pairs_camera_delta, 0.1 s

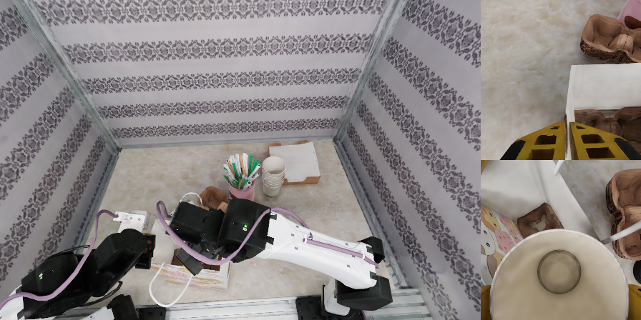R -90 198 547, -36 34 87, 61 -61 50, 87. L -246 208 595, 10 -9 99, 99 9 -10, 2. Camera 849, -2 -63 -77

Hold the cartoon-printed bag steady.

R: position x=+0 y=+8 z=+13 rotation rx=-0.1 ry=+0.5 rz=-1.1 grip=-2 | L: position x=+0 y=+0 z=+0 rotation rx=+0.1 ry=+0.1 rz=+0.0 grip=-2
